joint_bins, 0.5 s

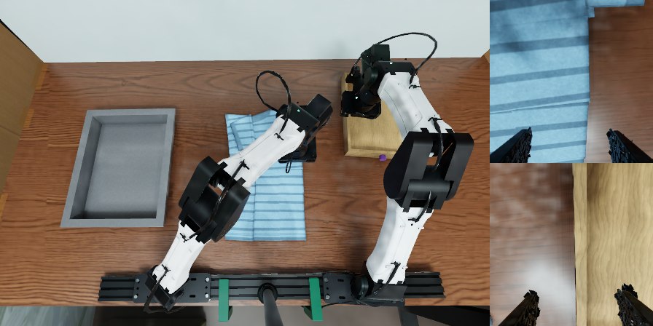R joints -1 132 112 -59 0 1, 493 -267 72, 19 -1 -98, -6 -100 0, 44. L joints -44 133 114 -62 5 -42, 349 -94 69, 5 -16 -99, -3 -99 15, 44. Camera 64 35 799, 35 3 -94, 1 -100 -3

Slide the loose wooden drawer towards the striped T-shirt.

128 128 128 128 128 128 128 128 129 129 127 128 128 129
